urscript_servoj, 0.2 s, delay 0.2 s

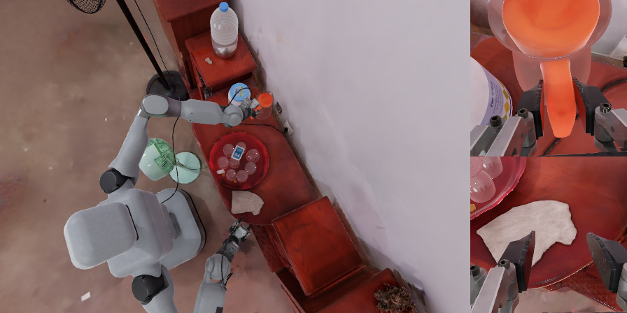R joints -123 -5 74 137 98 -25 28, 429 -173 168, 63 32 -70, 45 -89 0, 49. L joints 137 50 -85 -70 -142 16 -42, 753 378 161, 60 23 -76, 36 -93 0, 25. Camera 397 -95 1366, 10 21 -97, 91 -41 0
servoj([-2.1401, -0.0842, 1.2921, 2.3984, 1.7171, -0.4414, 0.4877]) # right
rq_move(130) # right
servoj([2.3968, 0.8719, -1.4809, -1.2198, -2.4780, 0.2725, -0.7284]) # left
rq_move(191) # left

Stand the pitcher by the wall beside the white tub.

rq_move(128) # right
servoj([2.4186, 0.8777, -1.4778, -1.2124, -2.4714, 0.2561, -0.7156]) # left
rq_move(255) # left
